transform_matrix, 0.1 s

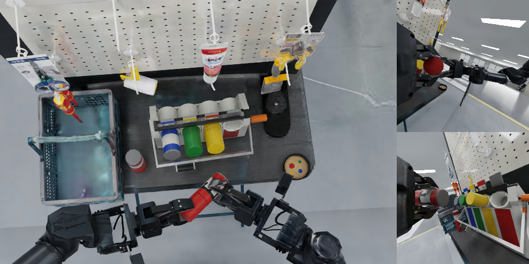R 449 -36 238, 52 85 -7, -27 9 -96, 44. L 400 25 257, 23 -97 -7, -36 -2 -93, 44. Camera 280 4 1603, 22 -1 -97, -4 -100 0
right matrix: 0.812 -0.268 0.519 0.449 -0.516 0.087 0.852 -0.036 -0.273 -0.960 -0.067 0.238; gripper: 0.044
left matrix: -0.904 -0.362 0.228 0.400 -0.237 -0.019 -0.971 0.025 0.356 -0.932 -0.069 0.257; gripper: 0.044

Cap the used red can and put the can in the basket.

right matrix: 0.823 -0.269 0.501 0.443 -0.497 0.089 0.863 -0.029 -0.276 -0.959 -0.060 0.239; gripper: 0.000
left matrix: -0.903 -0.362 0.232 0.398 -0.240 -0.022 -0.970 0.027 0.357 -0.932 -0.068 0.258; gripper: 0.000
